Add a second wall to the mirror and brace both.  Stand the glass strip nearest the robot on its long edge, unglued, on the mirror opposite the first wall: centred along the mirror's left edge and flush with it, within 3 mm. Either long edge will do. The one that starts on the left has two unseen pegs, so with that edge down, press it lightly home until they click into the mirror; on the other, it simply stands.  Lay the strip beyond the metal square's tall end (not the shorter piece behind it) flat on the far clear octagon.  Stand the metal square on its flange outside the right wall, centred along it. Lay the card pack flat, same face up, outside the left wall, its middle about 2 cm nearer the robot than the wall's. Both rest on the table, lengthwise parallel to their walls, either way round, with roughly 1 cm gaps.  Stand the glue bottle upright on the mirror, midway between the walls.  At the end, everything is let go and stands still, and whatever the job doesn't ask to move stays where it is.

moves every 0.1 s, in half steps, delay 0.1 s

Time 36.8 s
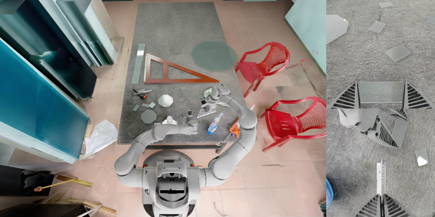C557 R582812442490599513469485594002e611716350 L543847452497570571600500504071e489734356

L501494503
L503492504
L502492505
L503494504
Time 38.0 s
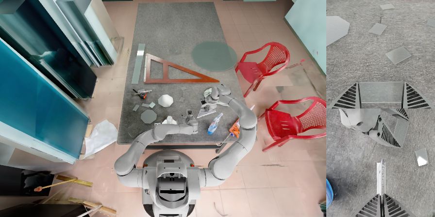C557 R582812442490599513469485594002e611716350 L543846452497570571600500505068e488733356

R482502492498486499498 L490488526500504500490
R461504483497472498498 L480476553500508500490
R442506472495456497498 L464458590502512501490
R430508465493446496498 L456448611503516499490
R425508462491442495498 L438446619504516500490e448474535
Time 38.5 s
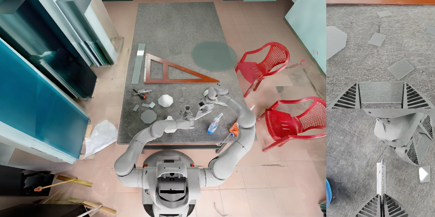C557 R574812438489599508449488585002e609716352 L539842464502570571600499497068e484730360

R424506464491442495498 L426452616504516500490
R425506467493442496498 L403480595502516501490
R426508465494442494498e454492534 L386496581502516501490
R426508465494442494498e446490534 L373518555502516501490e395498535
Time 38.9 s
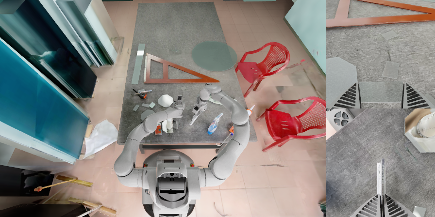C557 R559813431491600499420493559002e602716358 L526835484512568572599500484068e473727366

R426504468494442494498 L368532539503516499490e388508529
R426506468493442496498 L368550522501512498490
R424510464491442495498 L377548523500510500490
R422512463493444496498 L428548522500506500490
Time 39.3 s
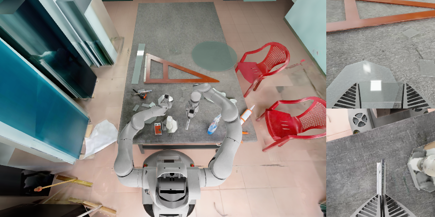C557 R544814424497599490402499519002e589716365 L500842493521566572596500471068e457730370

R422512463493446496498e421508527 L467554523e535566483
R435528473495466497498e435510518 L500546504
R453540485497484496498 L498540487
R479536493499494497498 L502518492
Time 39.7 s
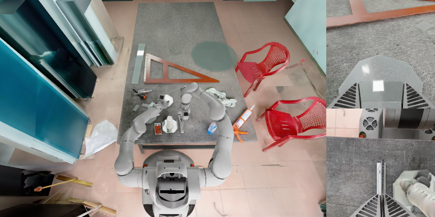C557 R532817419501599487400500495002e578718369 L495849496521566572596501471068e458737368

R493524496 L501508498
R500514500 L501506498498502499524
R500510500 L502504497498502499524
R500508500 L502504497500500500523
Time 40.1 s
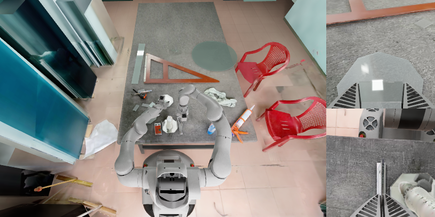C557 R531821418502599487400501493002e575720369 L496850496522566572596500470086e459738368

R500506500 L501502498500500500506
R500506500500500500528 L495480493
R500504500500500500528 L494460483
R500504500500500500520 L487424474
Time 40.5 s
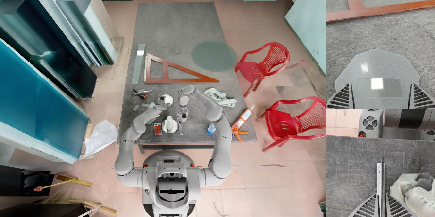C557 R530822418502599487400501494025e575721369 L496848493522567571595500470090e453733369

L482406462
R502476501 L480416466
R499446502 L483434472
R497406501e503436499 L490464485
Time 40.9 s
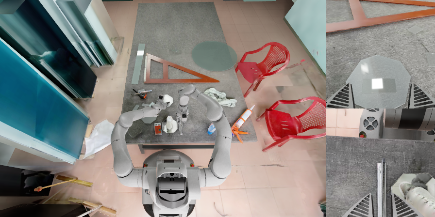C557 R531819418502599487400501494028e575719369 L494836486522567571595500470090e439721371

R502386501e500422496 L497482498
R502392505 L498494503
R502414505 L499496502
R503454502
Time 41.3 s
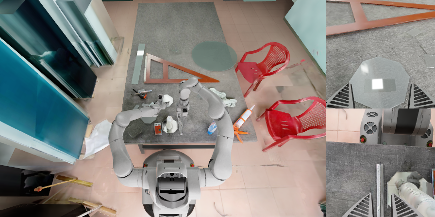C557 R530799418501599487400500494028e576708368 L493833485522566571595500470090e435718371

R503484502
hold
hold
hold
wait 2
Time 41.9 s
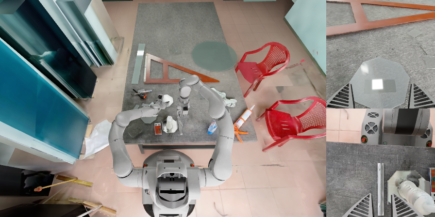C557 R531797419502599487400501494028e576705368 L493832485522566571596500470090e435718371

hold
hold
hold
hold
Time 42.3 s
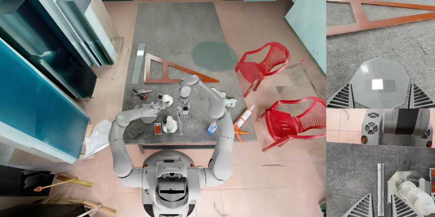C557 R531797419502599487400501494028e576705368 L493832485522566571596500470090e435718371

hold
hold
hold
hold
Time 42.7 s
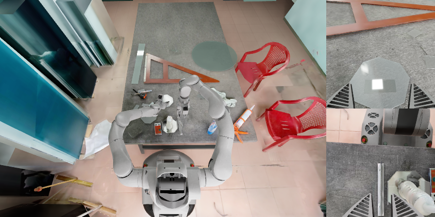C557 R531797419502599487400501494028e576705368 L493832485522566571596500470090e435718371

hold
hold
hold
hold
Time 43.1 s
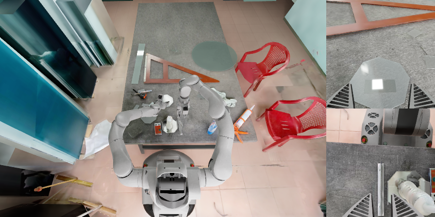C557 R531797419502599487400501494028e576705368 L493832485522566571596500470090e435718371

done
